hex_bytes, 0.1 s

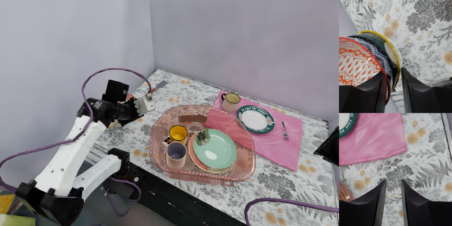R 522 493 235, 44 75 49, 71 5 -71, 21. L -169 539 429, 25 76 60, 40 48 -78, 20. Camera 726, 0 77 64, 100 -1 0

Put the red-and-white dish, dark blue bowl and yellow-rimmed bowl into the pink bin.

800800800800800800C1B88C8417BF806816861FFF
